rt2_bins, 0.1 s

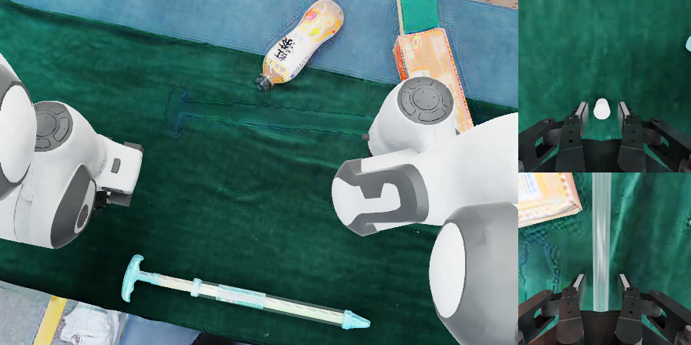R 536 -122 27, -1 -1 -100, -98 -20 1, 38. L 387 320 39, -1 0 -100, -100 -4 1, 35. Camera 218 11 1105, 23 6 -97, 24 -97 0

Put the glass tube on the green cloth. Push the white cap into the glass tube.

0 128 128 127 128 129 128 254 128 128 128 128 127 128 255
